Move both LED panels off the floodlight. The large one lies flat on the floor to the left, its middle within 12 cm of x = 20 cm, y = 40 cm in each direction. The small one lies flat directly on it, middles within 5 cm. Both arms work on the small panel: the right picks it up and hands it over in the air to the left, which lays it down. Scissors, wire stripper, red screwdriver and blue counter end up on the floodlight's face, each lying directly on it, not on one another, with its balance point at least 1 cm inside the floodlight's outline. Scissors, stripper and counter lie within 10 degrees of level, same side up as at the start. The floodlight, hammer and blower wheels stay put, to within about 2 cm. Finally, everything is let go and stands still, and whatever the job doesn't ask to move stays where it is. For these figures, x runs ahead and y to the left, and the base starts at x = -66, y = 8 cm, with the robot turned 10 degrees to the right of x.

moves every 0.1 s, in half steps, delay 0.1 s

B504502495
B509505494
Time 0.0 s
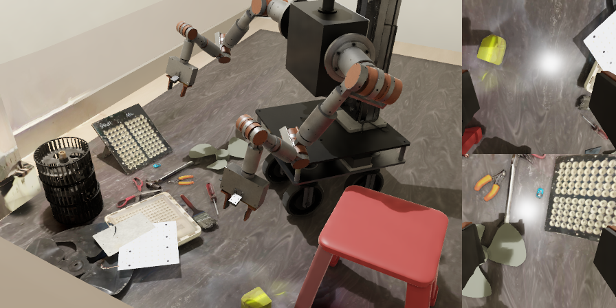C535 R434750736470595489419481556072e491726794 L505755526478597494418484555072e560733574 E500563

B513507493
B516509491
B517510491
B517510491
B517510491
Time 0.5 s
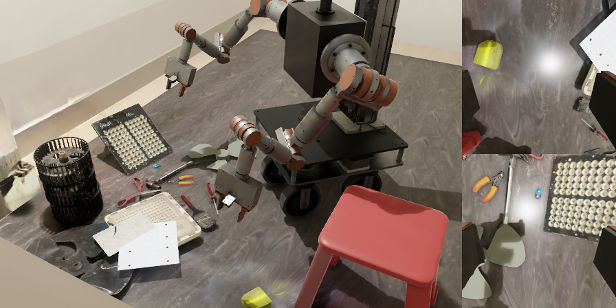C535 R432749736470595490420481557072e490726793 L499755525478597495419484556072e556733572 E500563

B517510491
B517510491
B517510491
B517510491
B517510491
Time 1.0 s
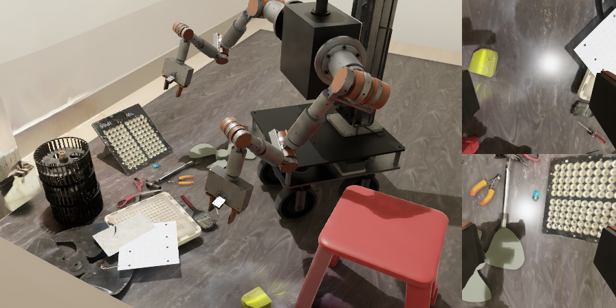C535 R429749735470595490421481559072e488726791 L492755523478597495420484558072e550733569 E500563

B517510490
B517510490
B517510490
B517510490
B517510491
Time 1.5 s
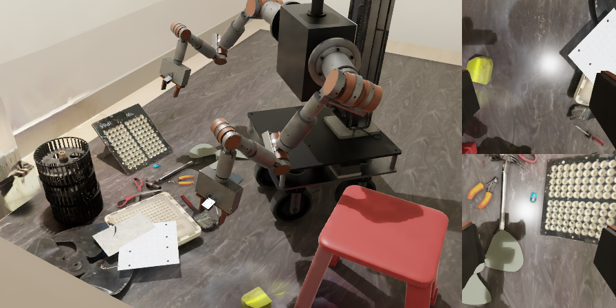C535 R426749735470595491423481561072e486726789 L484755521477597496421484560072e542733566 E500563

B517510491
B517510491
B517510491
B517510491
B517510491
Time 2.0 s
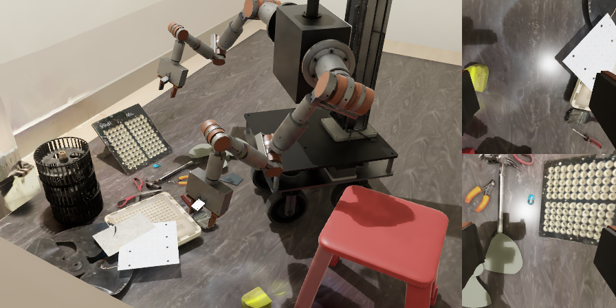C535 R423749734469595492424481562072e485726787 L476755519477597496423484561072e536733562 E500563

B517510490
B517511490
B517511490
B517511490
B517510491
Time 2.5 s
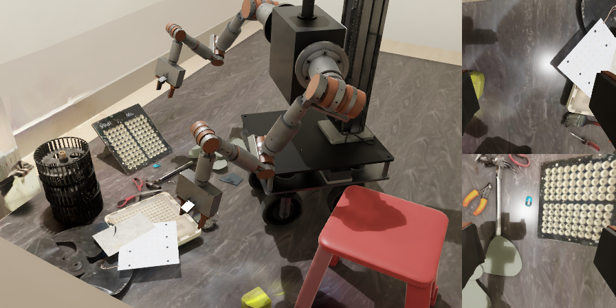C535 R420749734469595492426481564072e483726786 L469755518477597497424484563072e529733560 E500563

B517510491
B517510491
B517510491
B517510491
B517510491
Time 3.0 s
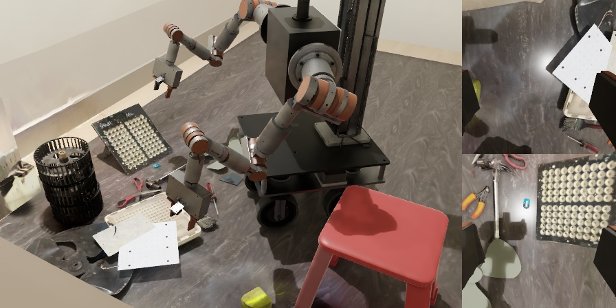C535 R417749733469595493427481566072e481726783 L460755516477597497425484565072e522733557 E500563

B517510490
B517510490
B517510490
B517510491
B517510491
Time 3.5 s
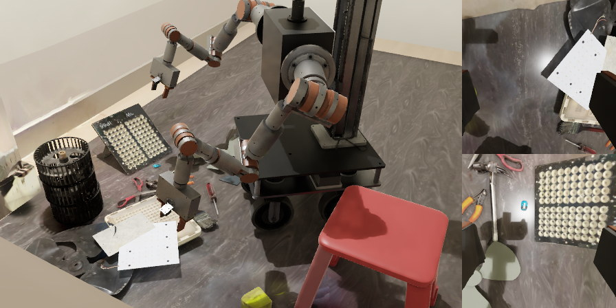C535 R414749733469595494429481567072e479726782 L452755515477597498427484566072e515733554 E500563

B517511491
B517511491
B517511490
B517510491
B517510491
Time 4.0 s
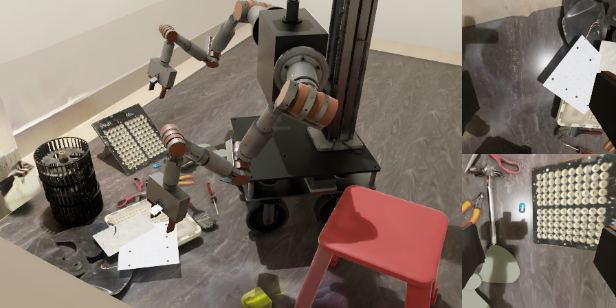C535 R410749732469595495430481569072e477726780 L445755513477597498428484568072e508733551 E500563

B517510490
B517510490
B517510491
B517510491
B517510491
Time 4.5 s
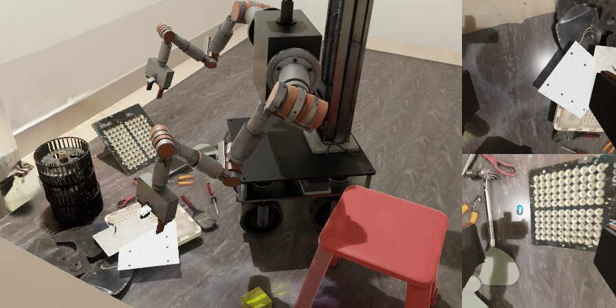C535 R407749732469595495432481570072e475726778 L436755513477597499430484570072e501733549 E500563

B513508493
B508506495
B504504497
hold
hold
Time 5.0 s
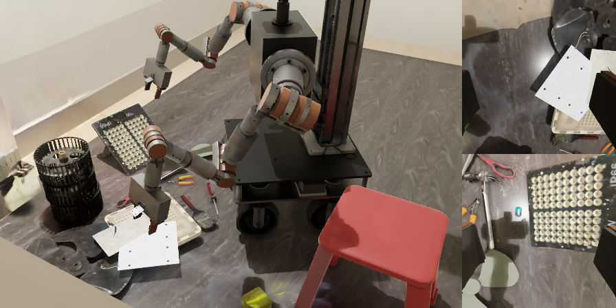C535 R405749732469595496433481571072e474727777 L432755512477597499431484571072e496733548 E500563

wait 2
R500514500e500514500 L500514500e500514500
R500528500e500528500 L500528500e500528500
R500536500e500536500 L500534500e500536500
R500536500e500536500 L500536500e500536500
R500534500e500536500 L500536500e500536500
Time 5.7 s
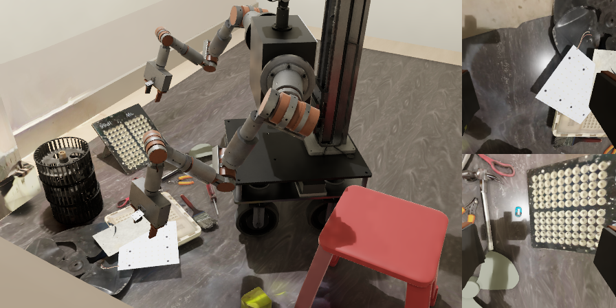C535 R406755732469595496433481571072e474731777 L431760512477597499431484571072e496738547 E500563

R500534500e500534500 L500536500e500534500
R500536500e500534500 L500536500e500534500
R502522500e494526501 L502522500e494528501
R500512500e494516501 L500512500e494518501
R500506500e494510501 L500506500e494512501
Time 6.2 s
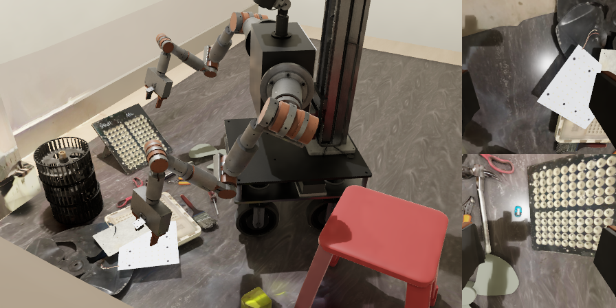C535 R405762732468595496433481571072e475738777 L432767512477597499431485571072e497745547 E500563

R500506500e492512501 L500506500e492512499
R498508500e498510500 L498506500e498510500
R500506500e500506500 L500506500e498506500
R500506500e498506502 L500506500e498508500
R500506500e496508502 L500504500e496508502
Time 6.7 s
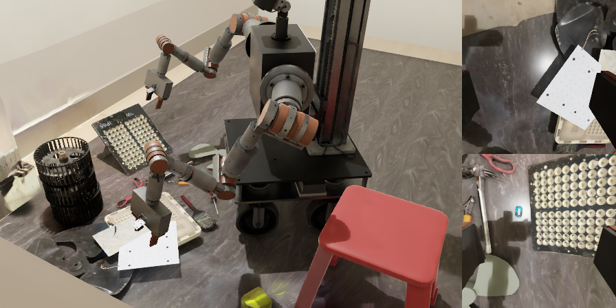C535 R406763732469595496433481571072e474740777 L431768512477597499431484571072e496746547 E500563

R502506500e496510502 L500506500e496510502
R502506500e494510501 L500506500e494512501
R500506500e494512501 L500506500e492512501
R498506500e498508500 L498508500e498510500
R500506500e500506502 L500506500e500506500
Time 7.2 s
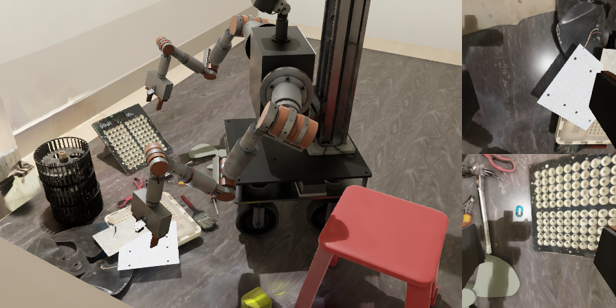C535 R406765732469595496432481571072e474741777 L431770512477597499431484571072e496748547 E500563

R500506500e498506502 L500506500e498508500
R500506500e496508500 L502506500e498508500
R500506500e496510502 L502506500e496510502
R500506500e494510501 L500506500e494510501
R500506500e494512501 L500506500e492512501
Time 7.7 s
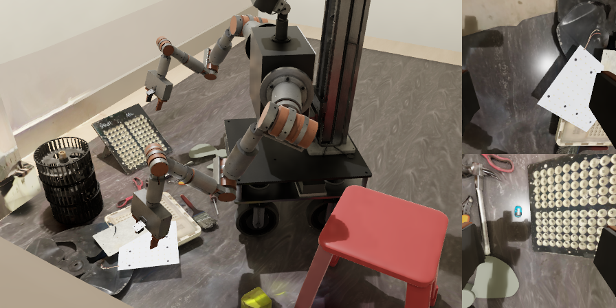C535 R405765732468595496433481571072e474742777 L431770512477597499431484571072e497748547 E500563

R502504500e492510503 Le492512501
Re498506502 L498504500e498506500
Re500502500 Le500502500
Re500502500 Le500502500
Re500500500 Le500502500
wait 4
R499502494496500498500 L497508494504500502500
R497502486494502495500 L493514487506500505500
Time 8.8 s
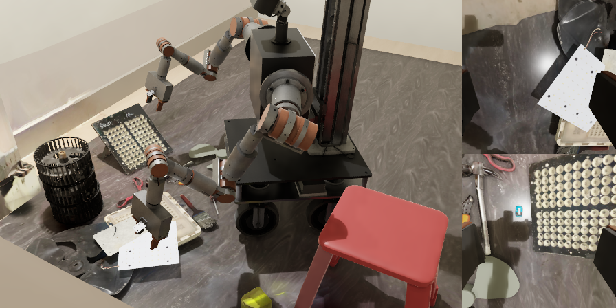C535 R406766732469595495432482571072e474743776 L431772512477597500431484571072e497750546 E500563

R493504471487502489500 L487530469511502509500
R490504457479502484500 L480544456517504512500e520524440
R488504439470506479500 L476562437525502516500e526526420
R485504426464506475500 L471574421530504521500
R485502420462506472500 L477576426530502521500
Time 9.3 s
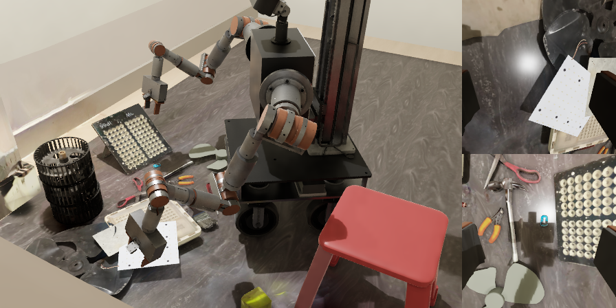C535 R405768723481596481434501575072e470744770 L425781504466593515437466570072e499753536 E500563

R484502416459508470500 L478576432530502521500
R488504415459506470500 L494576461530504519460
R494502415461506470500 L506570480528502519460
R500502418461506470480 L519566510528502519481
R502502418459506470480 L531562531526502519500
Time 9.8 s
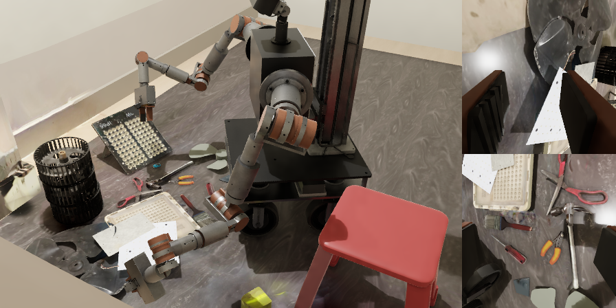C535 R402769699508582444447551568064e464745751 L420802491448573543452433556032e507756521 E500563

R510504419459508468500 L547562561525502516500
R514502419461508468500 L557558580525502514500
R520502419461506470500 L562558590525504514500
R523504422459506470500 L564558592523504516500
R525504424461506470500 L564556590523502516500
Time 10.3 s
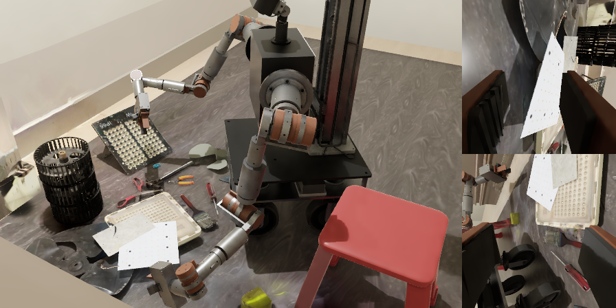C535 R405768676523550416471586543052e464746736 L434818510439551560467414539032e519760528 E500563

R525502428463506470500 L562554590525502514500
R522502442470504477500 L553548577521502512500
R516502453476504482500 L544540562515502509500
R511502469483502488500 L528526541512502505500
R508502481491502493500 L516516524508500503500
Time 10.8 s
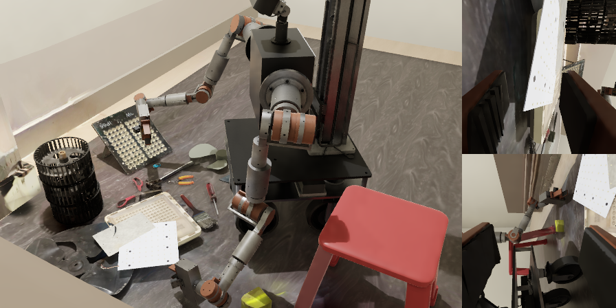C535 R410769661526518405493598517052e467748726 L448830531436531570479405523032e528762533 E500563

R503502492 L507506511
R500502498
hold
hold
hold
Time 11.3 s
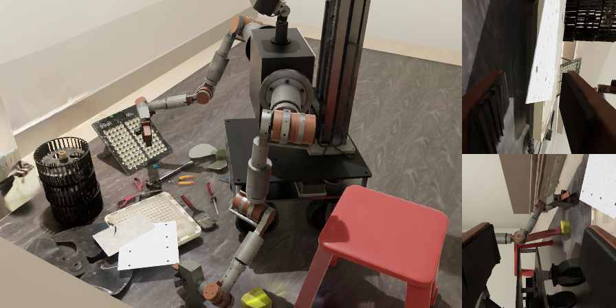C535 R411769659526515404496599514052e468748724 L449831534435529570480404521032e529762533 E500563

L491506509
L480510520
L469516535
L457520546
L459518546
L462516543
